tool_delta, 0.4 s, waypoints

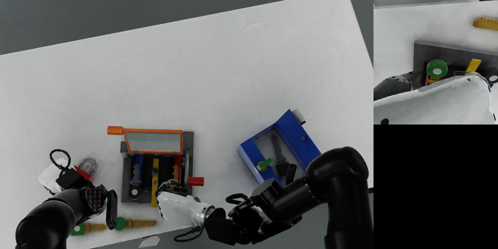R -28 1209 126, -5 93 37, -99 0 -15, 48, tips -18 111 203, -17 180 219, -32 110 174, -53 115 167, -72 125 156. L -291 1227 171, 26 97 2, -75 19 63, 63, tips 29 100 189, 31 196 198, 39 126 148, 60 131 142, 81 134 135. Camera 1276, 0 97 25, 100 0 0

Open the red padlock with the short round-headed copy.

R500500501500500499498t500501500i500499500m500500500 L500501500501500499519t500499500i498509497
